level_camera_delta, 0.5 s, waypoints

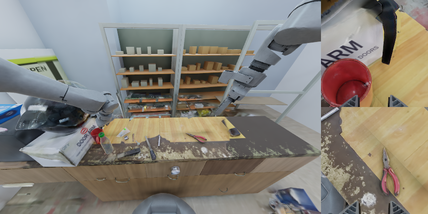R 325 302 425, -20 97 17, 64 0 77, 32. L -418 486 499, -49 81 34, 59 1 81, 32. Base. Camera 636, 0 54 84, 100 0 0

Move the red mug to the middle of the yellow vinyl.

R500500500500500500502 L456545524502491499501 B500500500
